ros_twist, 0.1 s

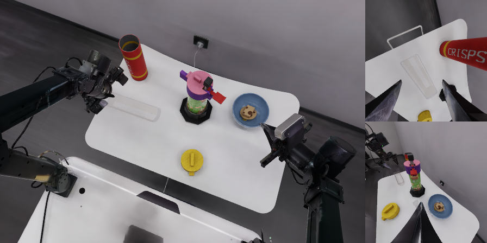R 338 -214 240, 51 79 -34, 84 -54 -1, 0. L 326 270 120, 32 -2 -95, 87 -40 30, 82. Camera 75 -68 912, 28 10 -95, 34 -94 0

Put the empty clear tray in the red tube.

right_twist: {linear: {x: 0.000, y: 0.000, z: 0.000}, angular: {x: 0.00, y: 0.00, z: 0.00}}
right_gripper: {position: 0.000}
left_twist: {linear: {x: 0.002, y: 0.060, z: -0.029}, angular: {x: -0.25, y: 0.44, z: 0.47}}
left_gripper: {position: 0.082}
